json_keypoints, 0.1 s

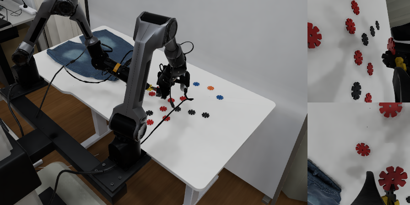R 338 -130 89, 13 50 -86, -72 -55 -43, 48. L 303 -82 98, 37 -83 -42, -16 -50 85, 2. Camera -344 -717 794, 56 51 -66, 67 -74 0
{"right": {"points": [322.7, -190.5, 192.0, 362.4, -111.7, 103.9, 313.4, -148.8, 74.8]}, "left": {"points": [259.0, 17.3, 148.5, 301.7, -87.7, 107.6, 305.2, -76.8, 89.1]}}

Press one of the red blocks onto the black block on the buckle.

{"right": {"points": [336.9, -214.2, 200.4, 377.4, -135.9, 111.8, 326.2, -173.4, 82.8]}, "left": {"points": [260.1, 31.1, 147.5, 300.8, -74.4, 106.2, 305.6, -64.2, 89.7]}}
